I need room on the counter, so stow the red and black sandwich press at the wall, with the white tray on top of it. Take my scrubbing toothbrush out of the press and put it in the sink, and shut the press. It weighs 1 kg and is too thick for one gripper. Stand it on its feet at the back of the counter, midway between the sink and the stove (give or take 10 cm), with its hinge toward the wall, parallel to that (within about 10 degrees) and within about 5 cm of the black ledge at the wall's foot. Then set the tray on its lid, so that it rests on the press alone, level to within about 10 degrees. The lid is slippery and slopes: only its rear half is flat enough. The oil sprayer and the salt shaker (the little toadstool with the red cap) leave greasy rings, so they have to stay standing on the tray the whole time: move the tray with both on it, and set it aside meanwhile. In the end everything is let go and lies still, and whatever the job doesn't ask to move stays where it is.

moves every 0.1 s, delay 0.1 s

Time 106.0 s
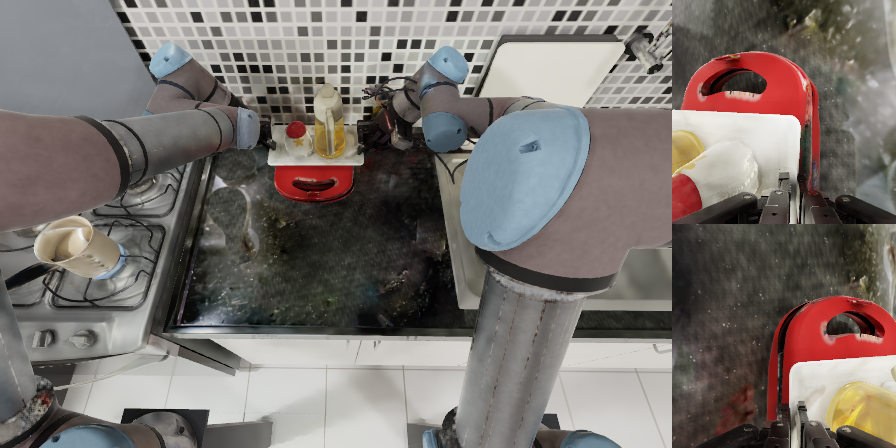C561 R511678397450586508413450498008 L453679402550586507413550505007

R496502503 L498501504
R496502503 L498501504
R497502503 L499501503
R497502502 L499501502
R497503502 L499502502
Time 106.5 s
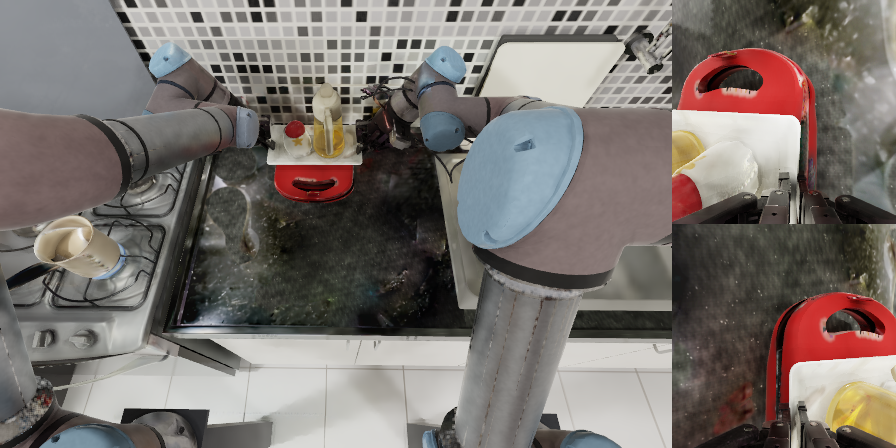C561 R510679398450586508413450498008 L453679403550586507413550505007

R497503502 L499502502
R497504502 L499502502
R497504502 L499502502
R498504502 L500503502
R498503502 L500502502
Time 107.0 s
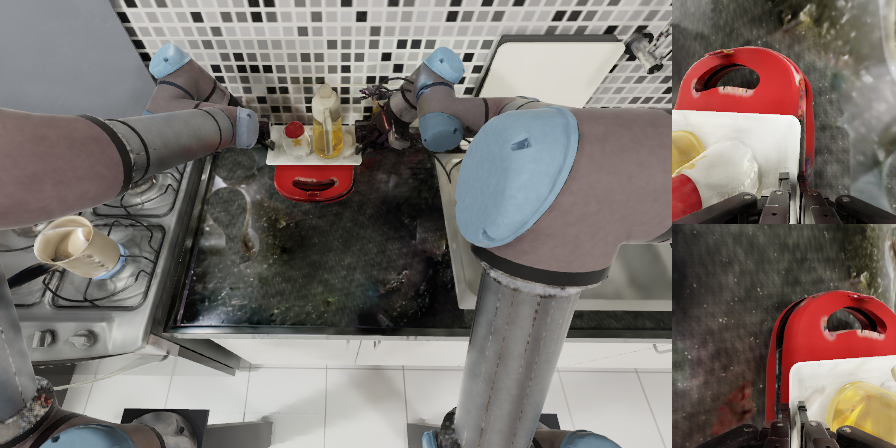C561 R510680399450587508413450498008 L452680403550587507413549504007

R498502501 L500501502
R498502500
R498502500
R498501500
R498501500
R498501500
R498501500
R498501500
R499501499500499500515 L500501500500500500515
R499501499500499500515 L500501500500500500515
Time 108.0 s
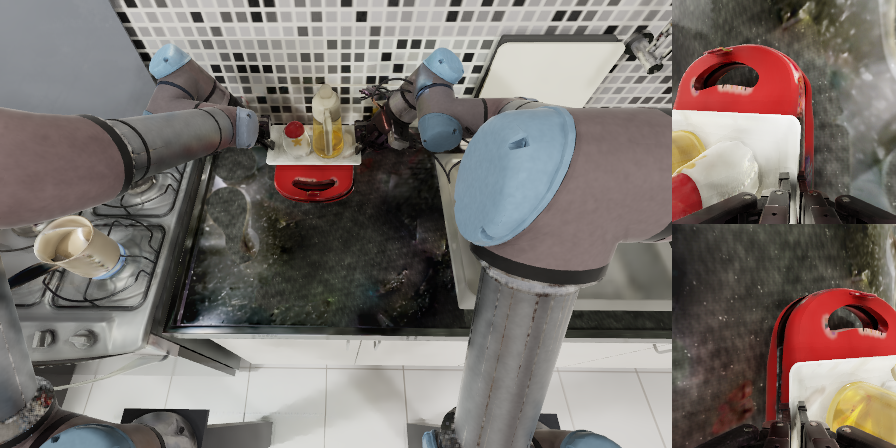C561 R510680399450586508413450498008 L452680404550586507413550505007

R503493499500499500515 L496494499500500500515
R507486498500500501515 L492487499500500500515
R512477497500500500511 L487478497500500500510
R516469496 L483469496
R520458491 L479457492
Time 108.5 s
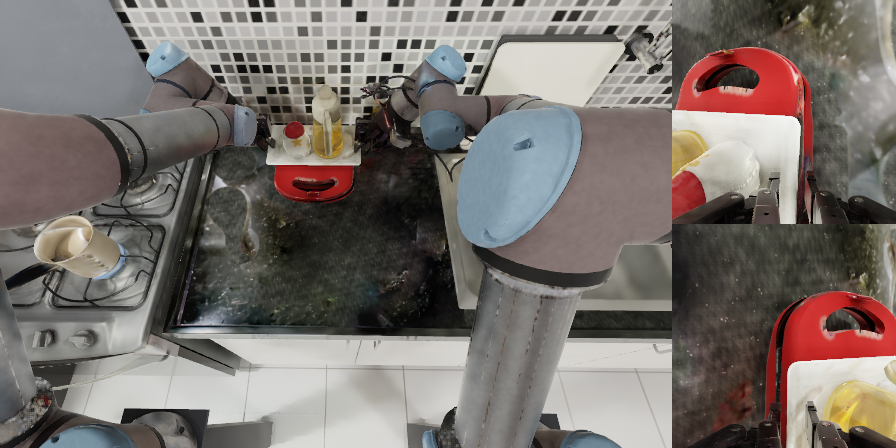C561 R511678399450586508413450497023 L451678403550586507413550505022

R523449486 L476447488
R519458488 L481455489
R514469491 L486467492
R508482494 L491481494
R504491497 L495491497
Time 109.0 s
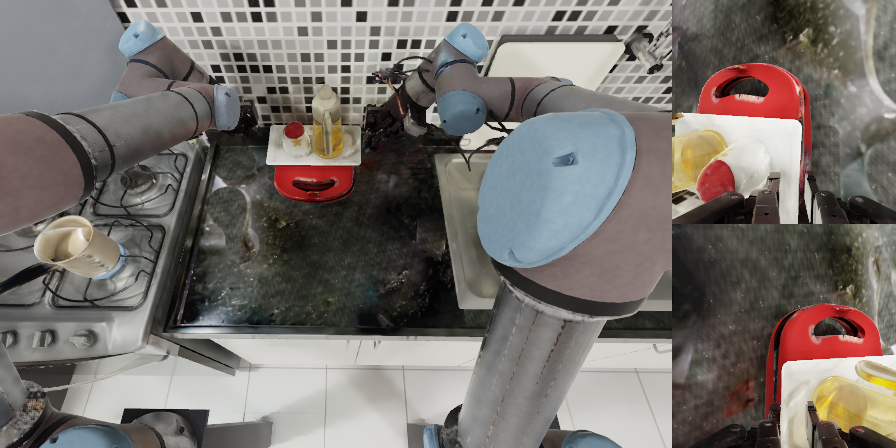C561 R516666396450586508413450497023 L445666401550586507413550505022

R502496498 L497495498
R502498499 L498498499
L498499499
hold
hold
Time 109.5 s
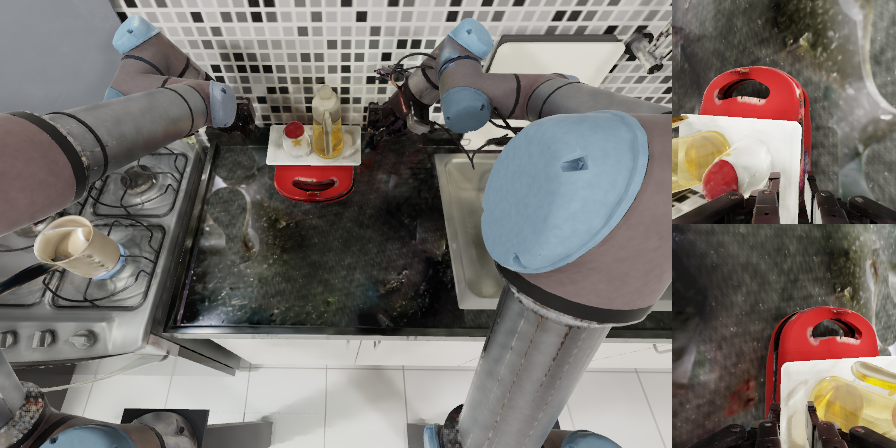C561 R517664395450586508413450497023 L444664400550586507413550505022

hold
hold
hold
hold
hold
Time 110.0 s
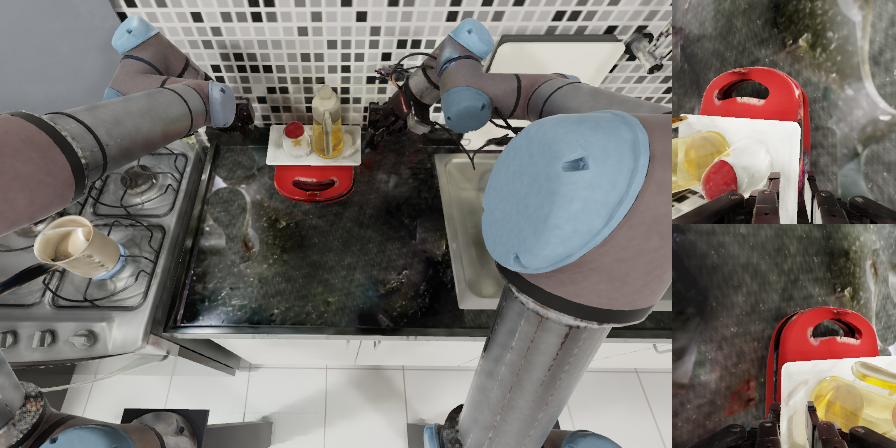C561 R517664395450586508413450497023 L444664400550586507413550505022

hold
hold
hold
hold
hold
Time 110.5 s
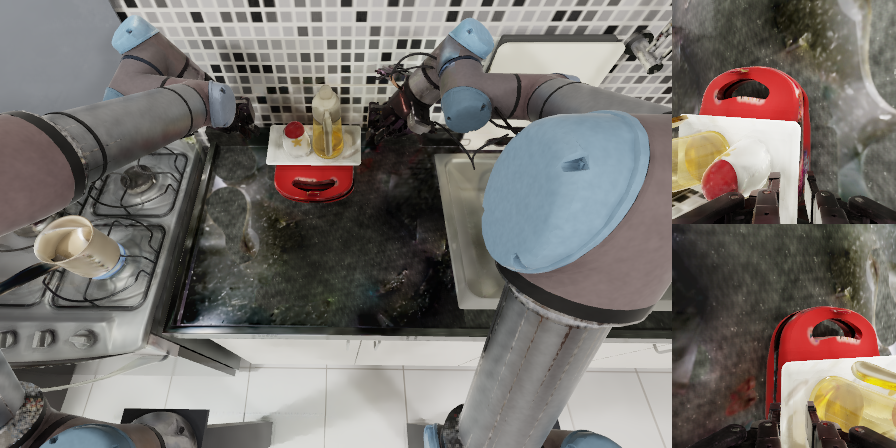C561 R517664395450586508413450497023 L444664400550586507413550505022

hold
hold
hold
hold
hold
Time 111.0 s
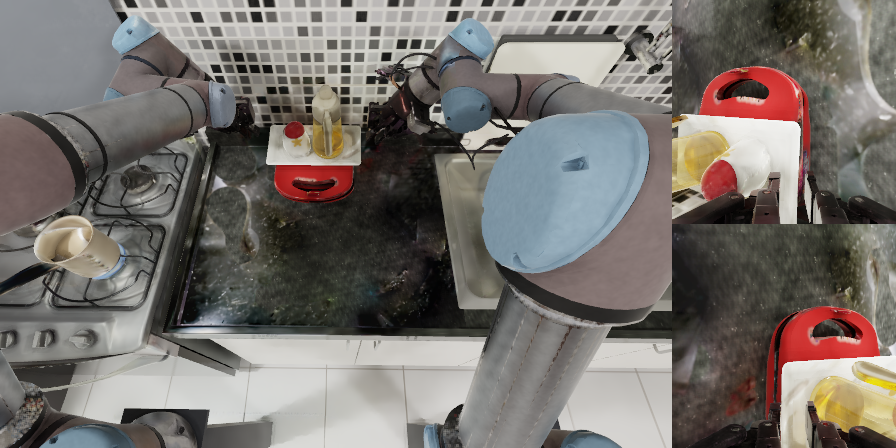C561 R517664395450586508413450497023 L444664400550586507413550505022

done
